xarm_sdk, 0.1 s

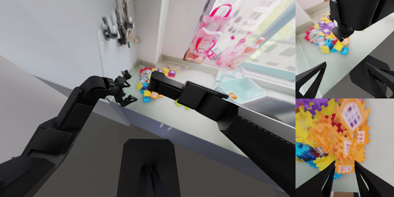R 563 -34 30, 8 0 -100, -34 -94 -2, 47. L 470 108 163, 34 -63 -70, -89 -46 -1, 99. Base. Camera 218 23 531, 51 0 -86, 1 -100 1
right.set_servo_cartesian([563.4, -34.4, 29.8, -178.6, -4.5, -20.1])
right.set_gripper_position(402)
left.set_servo_cartesian([470.3, 108.2, 162.7, -179.4, -45.6, -62.7])
left.set_gripper_position(842)
base.move(0.0, 0.0, 0.0)

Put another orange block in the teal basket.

right.set_servo_cartesian([568.8, -37.9, 36.1, -178.4, -5.3, -20.1])
right.set_gripper_position(362)
left.set_servo_cartesian([470.3, 108.2, 162.7, -179.3, -45.7, -62.8])
